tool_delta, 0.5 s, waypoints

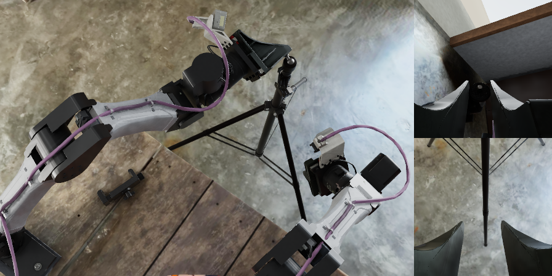R 255 1191 309, -38 64 67, 87 2 48, 45. L 151 944 496, 74 -2 67, 22 -94 -27, 25. Camera 1143, 0 95 31, 100 0 0

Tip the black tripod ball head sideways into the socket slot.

R500500500500500500501 L497480495503498457475
